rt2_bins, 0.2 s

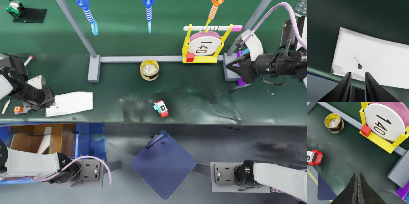R 343 -235 205, 38 53 -76, 65 -74 -19, 0. L 251 432 45, 3 1 -100, 44 -90 0, 19. Camera 55 3 715, 30 2 -95, 2 -100 -2

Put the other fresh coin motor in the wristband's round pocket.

0 128 128 128 128 128 128 255 128 128 128 128 129 126 198
